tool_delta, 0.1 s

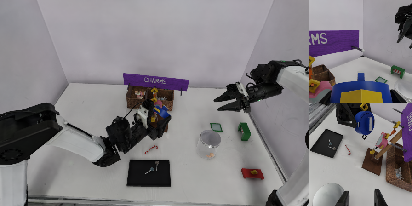R 250 434 479, -87 50 4, -16 -35 92, 30. L 34 471 466, 71 -12 70, 70 0 -71, 68. Camera 691, 1 67 75, 100 -2 0

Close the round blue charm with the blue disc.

R500500500500500500499 L484466482520479497487
